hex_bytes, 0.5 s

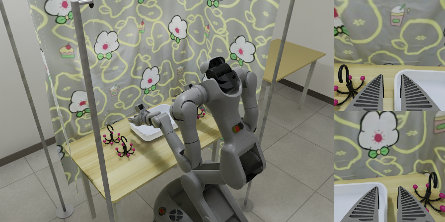R 65 1130 1800, -57 49 66, 78 8 62, 45. L -228 1128 1564, -51 49 70, 78 -7 62, 39. Camera 1286, 0 56 83, 100 0 0

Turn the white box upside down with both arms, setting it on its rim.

6977A89478016FA805A6469684F9637E36D780AA90
